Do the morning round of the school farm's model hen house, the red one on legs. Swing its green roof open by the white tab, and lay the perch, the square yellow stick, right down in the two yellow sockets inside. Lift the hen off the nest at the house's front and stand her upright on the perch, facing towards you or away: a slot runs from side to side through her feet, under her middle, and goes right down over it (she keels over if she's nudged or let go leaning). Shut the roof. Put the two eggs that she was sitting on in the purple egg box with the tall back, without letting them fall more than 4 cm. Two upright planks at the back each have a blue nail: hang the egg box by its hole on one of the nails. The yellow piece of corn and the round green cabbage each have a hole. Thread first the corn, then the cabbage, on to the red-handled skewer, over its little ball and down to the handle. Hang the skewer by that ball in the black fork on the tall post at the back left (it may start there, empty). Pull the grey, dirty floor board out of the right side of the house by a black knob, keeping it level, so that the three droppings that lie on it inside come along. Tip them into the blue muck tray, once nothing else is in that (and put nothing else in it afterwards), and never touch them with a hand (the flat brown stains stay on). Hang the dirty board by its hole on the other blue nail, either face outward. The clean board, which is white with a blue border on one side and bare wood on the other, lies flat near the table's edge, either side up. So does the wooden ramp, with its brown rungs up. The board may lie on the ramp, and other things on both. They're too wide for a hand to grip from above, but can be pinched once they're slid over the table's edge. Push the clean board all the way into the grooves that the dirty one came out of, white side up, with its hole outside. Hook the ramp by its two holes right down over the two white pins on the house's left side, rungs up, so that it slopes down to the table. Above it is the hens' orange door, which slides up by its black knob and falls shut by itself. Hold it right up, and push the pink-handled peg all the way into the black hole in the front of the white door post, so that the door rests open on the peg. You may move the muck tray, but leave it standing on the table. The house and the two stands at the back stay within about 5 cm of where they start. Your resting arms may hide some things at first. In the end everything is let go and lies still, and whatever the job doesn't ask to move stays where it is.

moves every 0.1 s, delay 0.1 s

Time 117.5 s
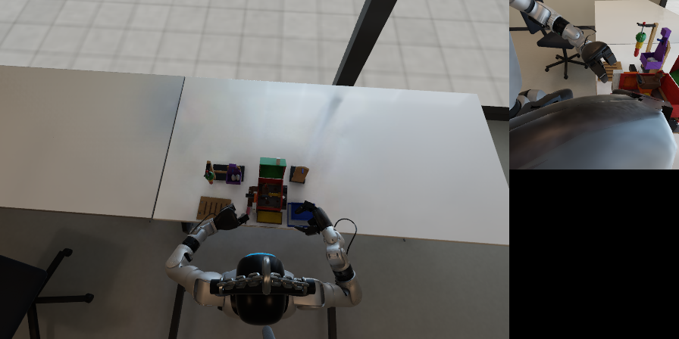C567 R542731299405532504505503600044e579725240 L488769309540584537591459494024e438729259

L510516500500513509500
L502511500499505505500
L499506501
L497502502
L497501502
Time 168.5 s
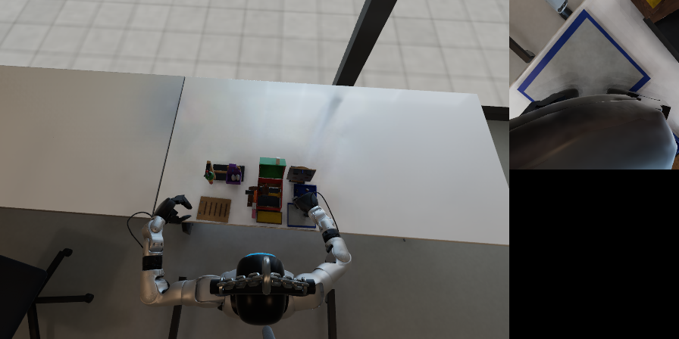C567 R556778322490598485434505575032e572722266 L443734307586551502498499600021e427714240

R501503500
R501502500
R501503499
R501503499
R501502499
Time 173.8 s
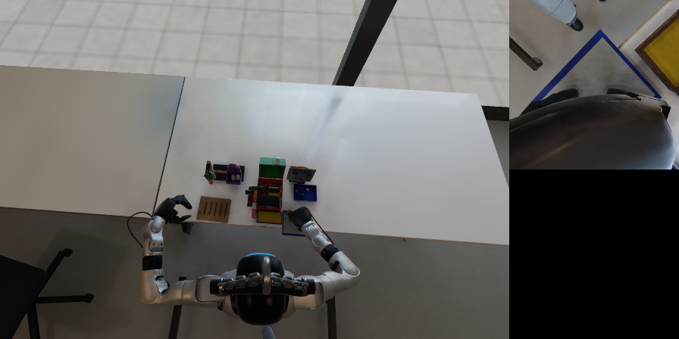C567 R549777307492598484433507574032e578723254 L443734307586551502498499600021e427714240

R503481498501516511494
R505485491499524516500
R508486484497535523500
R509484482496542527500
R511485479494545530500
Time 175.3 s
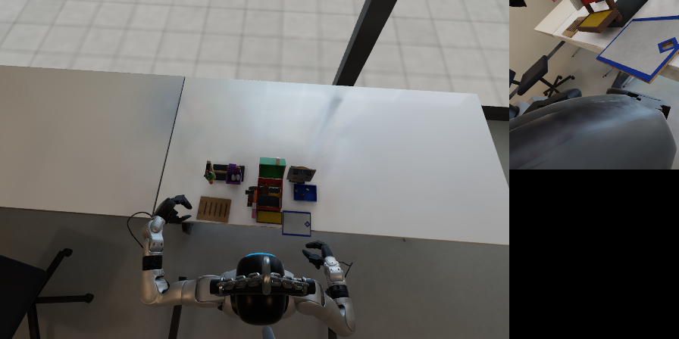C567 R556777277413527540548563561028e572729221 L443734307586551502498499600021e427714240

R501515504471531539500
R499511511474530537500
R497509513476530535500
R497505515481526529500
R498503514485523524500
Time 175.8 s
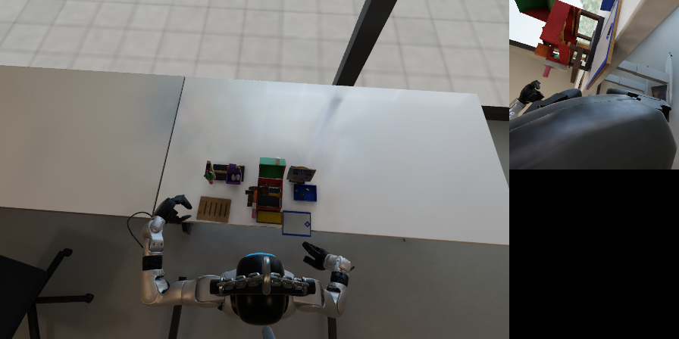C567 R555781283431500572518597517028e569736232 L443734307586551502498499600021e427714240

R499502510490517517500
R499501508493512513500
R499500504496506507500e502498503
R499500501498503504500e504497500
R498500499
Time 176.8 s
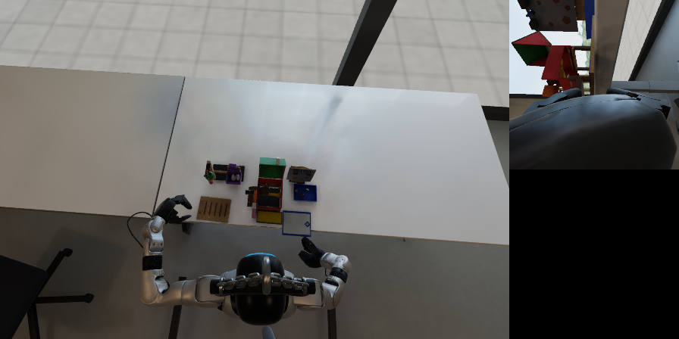C567 R554781288449496586498600504028e566738238 L443734307586551502498499600021e427714240

R496500504
R493500509
R493499509
R494499508
R494499508
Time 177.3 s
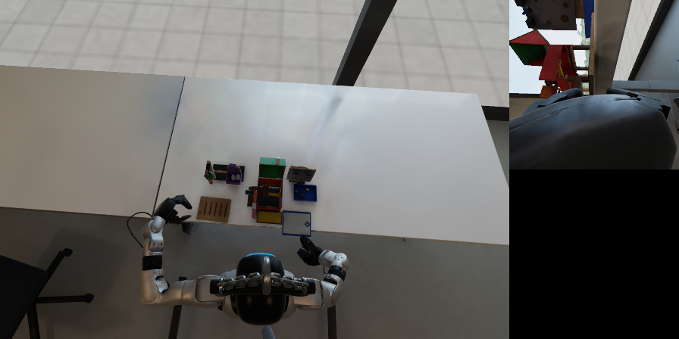C567 R553782290448497586499600503028e566739239 L443734307586551502498499600021e427714240

R493499509
R495499506
R495499506e502498503
R495499507e502498504
R493499508
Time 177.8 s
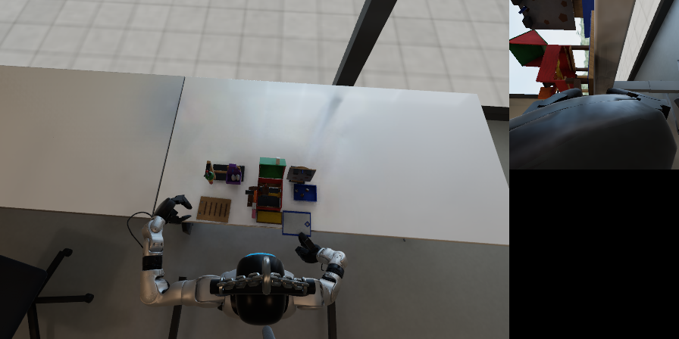C567 R551781292448497586499600503028e565740240 L443734307586551502498499600021e427714240

R494499507500499500500
R496499504500499500474
R498499502500500500474
R499500501500500501485
hold
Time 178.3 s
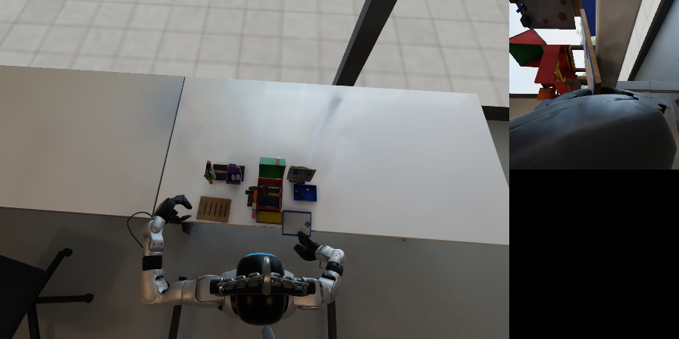C567 R550781294448497585499600503005e565739242 L443734307586551502498499600021e427714240

hold
hold
hold
hold
hold
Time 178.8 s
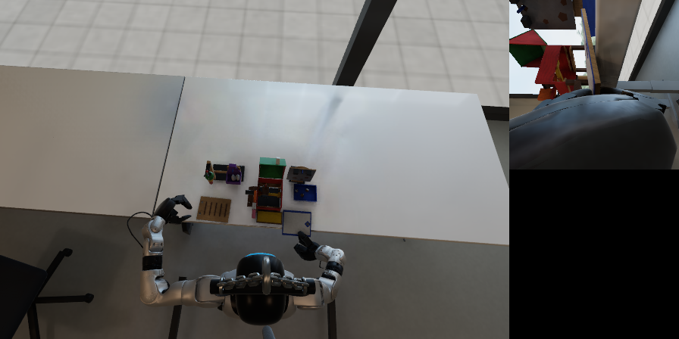C567 R549781294448496585498600503005e565739242 L443734307586551502498499600021e427714240

hold
R506490497
R512480494
R524461497506500499500
R532446503513501499500
R527447515514502498500
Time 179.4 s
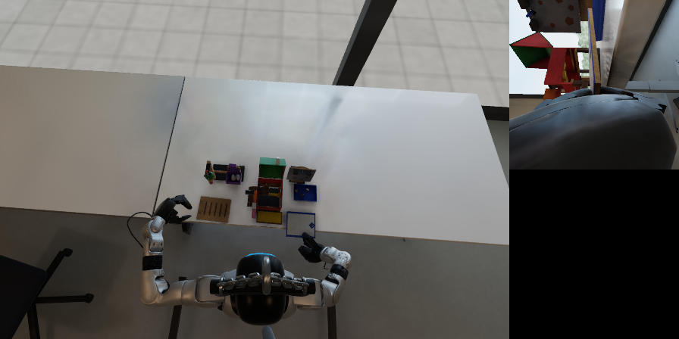C567 R555775292448498585501600503004e567738240 L443734307586551502498499600021e427714240

R516454525513504500500e512490505
R499469539507506502500e498500521
R488482548501507502500
R479494545496507505500
R482503535491506504500
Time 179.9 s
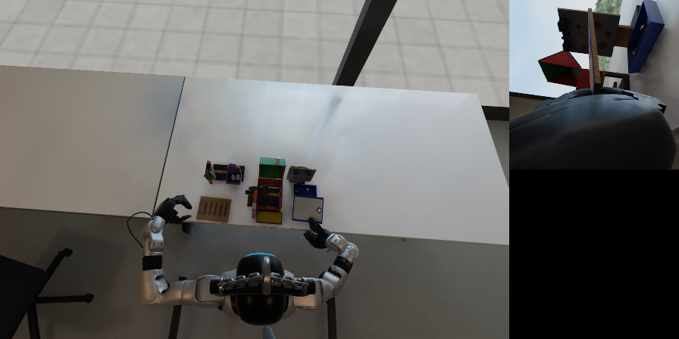C567 R557761307453490588503599513004e567737246 L443734307586551502498499600021e427714240

R486506522491504503500
R489505518493503503500
R495502509497502502500
R497500505
R498498502
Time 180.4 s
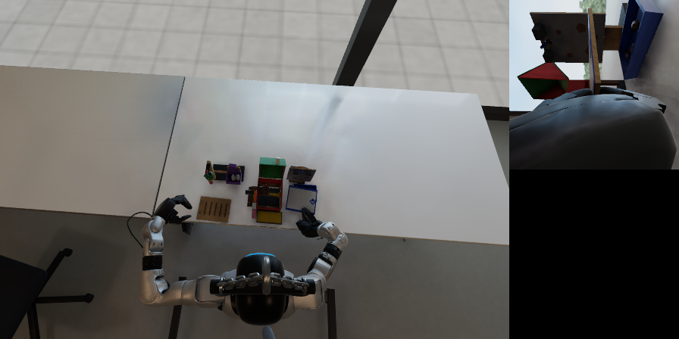C567 R552764316458498591499600502004e561739256 L443734307586551502498499600021e427714240

R498497502
R498496502
R498495502
R499496502
R499496502
R499497502
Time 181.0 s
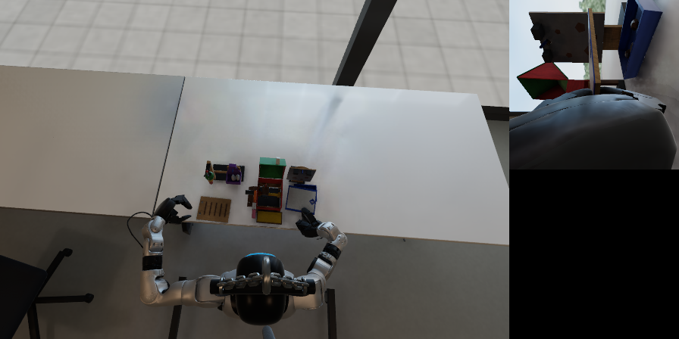C567 R552764316458498591499600502004e561739256 L443734307586551502498499600021e427714240

hold
hold
hold
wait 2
R496501500497500501500
R493501500495499502500
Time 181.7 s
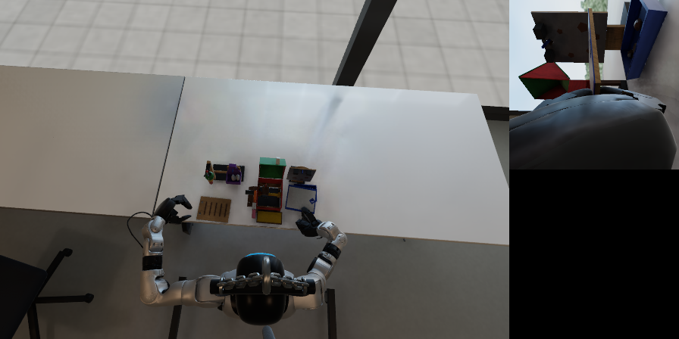C567 R551763317458498591499600502004e560739257 L443734307586551502498499600021e427714240

R491500500494499503500
R492501499494500503500
R493502498496500503500
R495502498
R494501497
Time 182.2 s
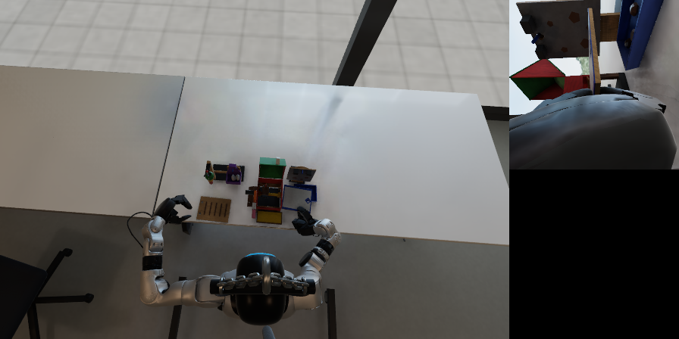C567 R547763317457503590496600495004e554739261 L443734307586551502498499600021e427714240

R492500497
R493498499
R493499500501498500500
R490499501500496500500
R488500503500495499500
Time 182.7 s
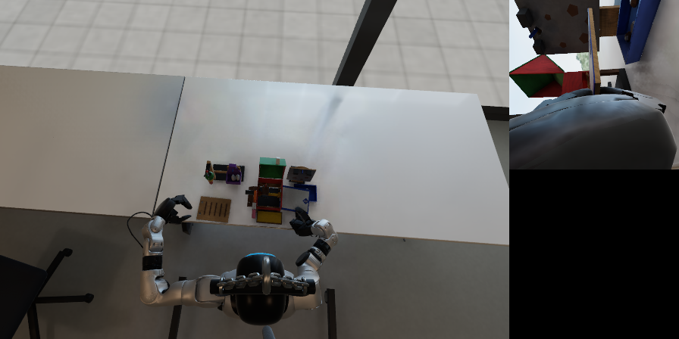C567 R545763317456502590495600495004e551740261 L443734307586551502498499600021e427714240

R486499504499494499500
R485501503499495499500
R483501502499496499500e498501499
R483502501499497499500e497502497
R486500501
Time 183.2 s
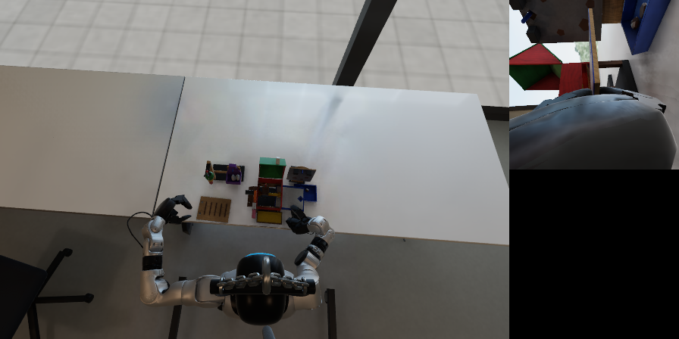C567 R540763318451503587497600495004e550740262 L443734307586551502498499600021e427714240

R488500501
R490500500500499500500
R490500500
R490501500499499499500
R490501500
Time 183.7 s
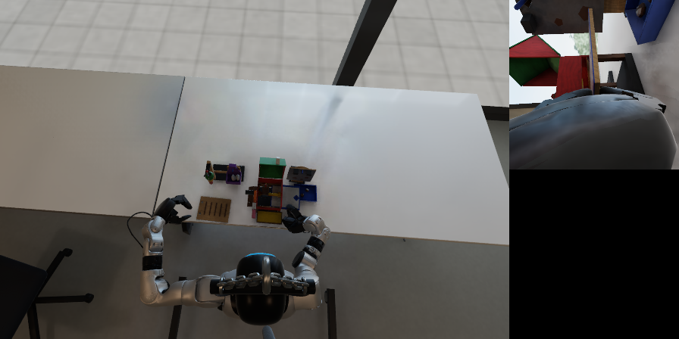C567 R535762319450503586497600495004e548741262 L443734307586551502498499600021e427714240

R493502500
R496502500
R498502500
R498501500
R498501500
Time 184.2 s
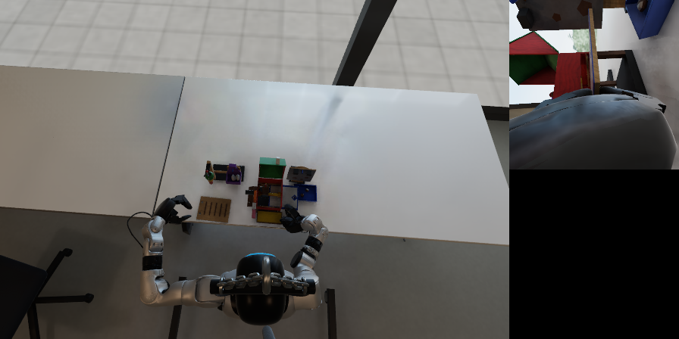C567 R534763319450504586498600495004e547741262 L443734307586551502498499600021e427714240

R498501500
R498501499
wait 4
R499500500500499500523
R500500500500500500523
R500500500500500500515
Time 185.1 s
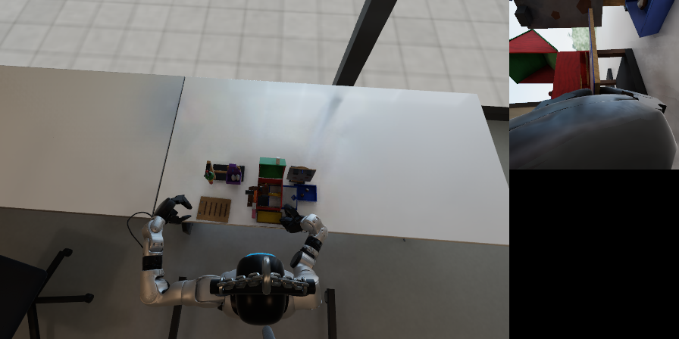C567 R533763319449504586498600494007e547741262 L443734307586551502498499600021e427714240

R500500500500500500511
R501500500500500500508
R501500500500500500507
R500500500500500500506
R501500500500500500505
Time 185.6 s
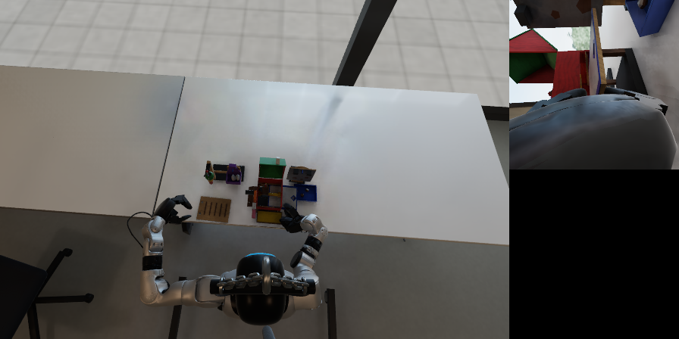C567 R533763319449504586498600494016e547741262 L443734307586551502498499600022e427714240

R501500500500500500505
R508500504501501500505
R516500508502502500505
R521502510503502500500
R521502510503502501500
R519502509
R516502508502501501500
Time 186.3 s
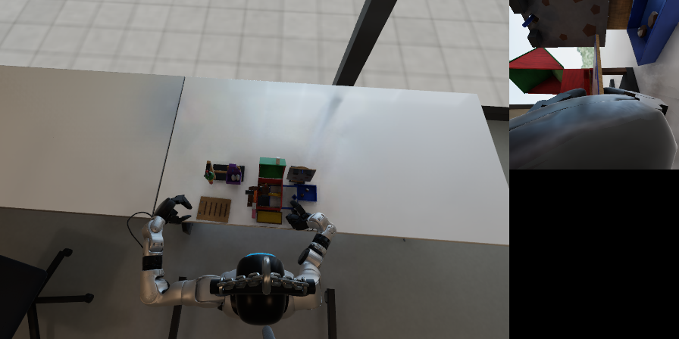C567 R541762323452500588498600499017e554738264 L443734307586551502498499600022e427714240

R509503504501500501481
R503503501500500500481
R500501500500500500491
hold
hold
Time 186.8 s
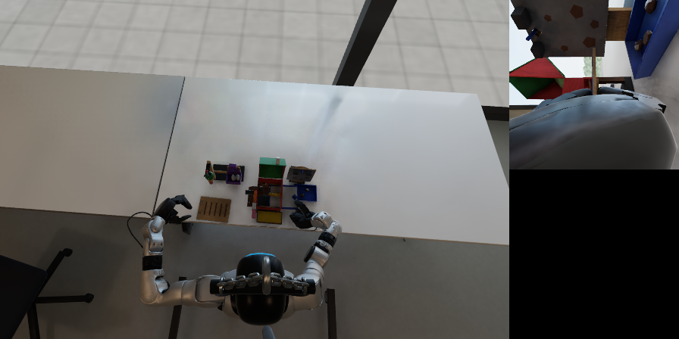C567 R544763324452499588498600500004e558735266 L443734307586551502498499600022e427714240

hold
R493500501
R487500501
R483499502
R484499502
R490499502
R492499502
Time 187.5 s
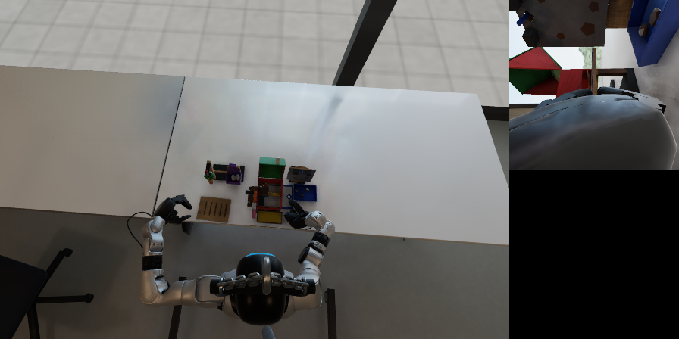C567 R538763324451499587498600500005e553737265 L443734307586551502498499600022e427714240

R491499501
R489499501
R490498501
R490499501
R491499501
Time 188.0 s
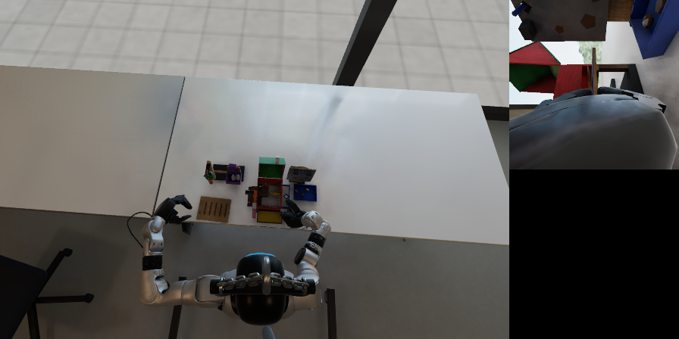C567 R535763325452499588498600500005e550739265 L443734307586551502498499600022e427714240

R491499501
R492499501
R495499501
R498499501
R498500501
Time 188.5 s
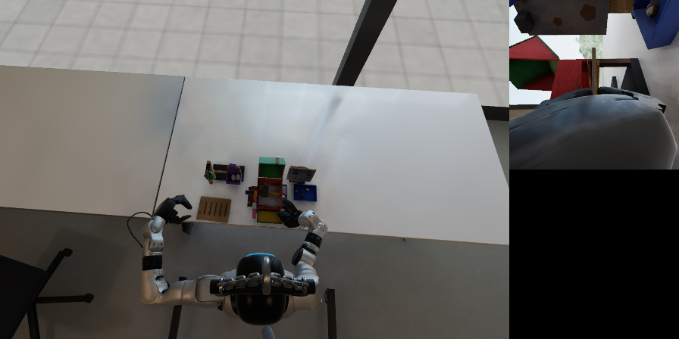C567 R532763325452499588498600500004e548739265 L443734307586551502498499600022e427714240

R498500501
hold
R499499500500500500525 L503509504502503505515
R499500500500500500525 L506517507503506510515
R499499500500500500516 L510533514505510519512
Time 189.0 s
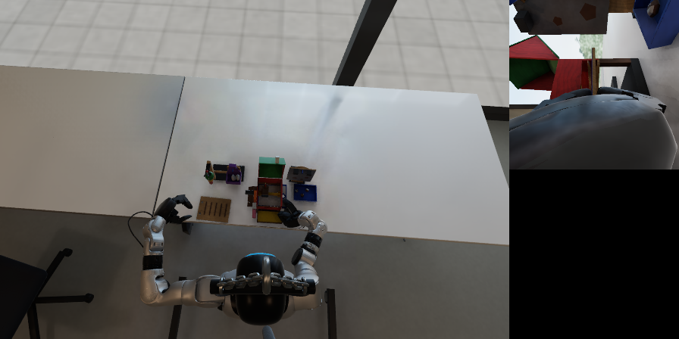C567 R532763325452499588498600500008e548739265 L444735308585553502500498600025e427715241

R500500500500500500512 L513544519505512524509
R500500500500500500509 L516553524503514528507
R500500500500500500507 L517558525501515530506
R500500500500500500506 L515557523499515529505
R501500500500500500505 L512553520499514528505
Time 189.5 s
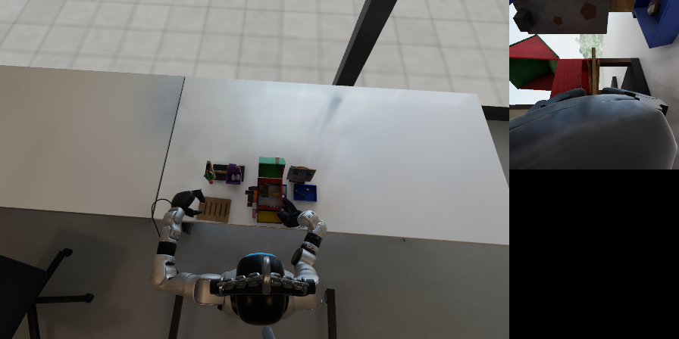C567 R532763325452499588498600500018e548739265 L452753318560579494520492598031e431721252

R512500500500502500505 L509544515499512523505
R523501500499504500505 L508537512499511520505
R527500497500502500505 L506527508499508515505
R526499493501500500500 L504519507500506511500
R521493480506487498500 L502510504500504506500
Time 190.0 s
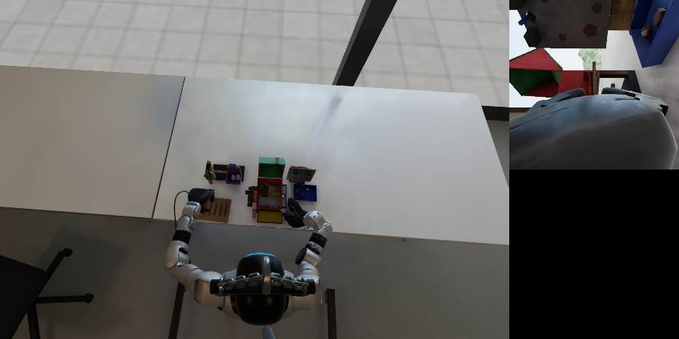C567 R539763325455499589500600501018e553738264 L456771324533593486537501593032e438726262

R517488469510475496500 L502503503500503503500
R505488453511464495500 L503500502
R493493441508458496500 L504499502
R475502436502460499500 L504499503
R460509437499464502500 L504498503
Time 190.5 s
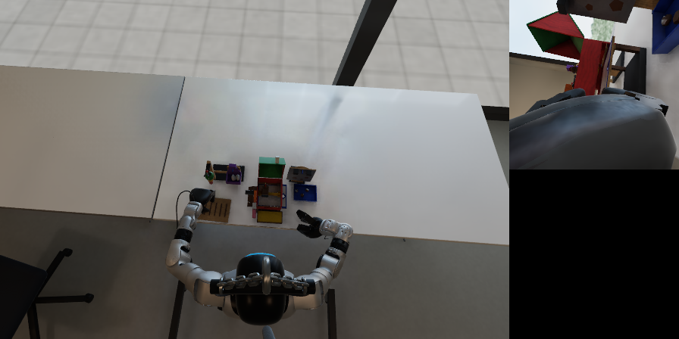C567 R545758308423493563504599516018e567733259 L456773324530594485539502592032e439726263

R450520448495475505500 L503499502
R451526459494483503500
R454534475493493501500e484515493
R459538486493499498500e483512498
R467537495493503498500
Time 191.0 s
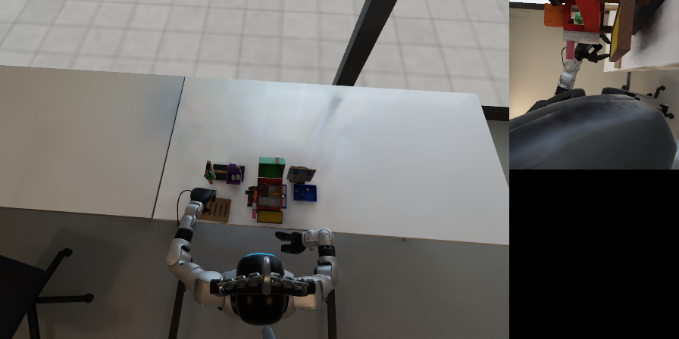C567 R523768289407491536494599508019e565737253 L457773324529595485539502592032e439726264

R472534499493505498500
R484527501495505497500
R489521501496504497500
R497513501498503498500
R500507501
